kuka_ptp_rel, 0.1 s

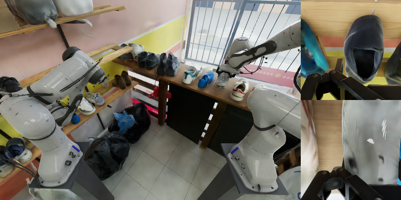R joints 126 -42 -133 -113 -54 145 55, 645 -570 74, 21 -4 -98, 48 87 7, 75. L joints -32 74 46 -143 -158 133 86, 278 788 -121, 35 36 -87, -79 60 -7, 89. Camera -331 -22 720, 74 5 -67, 3 -100 -4

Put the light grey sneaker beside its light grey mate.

R: PTP_REL {A1 -1.04, A2 0.51, A3 1.23, A4 -0.97, A5 0.12, A6 0.20, A7 -1.83}
R: GRIP(49.9)
L: PTP_REL {A1 -1.13, A2 -1.02, A3 0.42, A4 -1.10, A5 0.05, A6 0.36, A7 0.16}
L: GRIP(88.7)
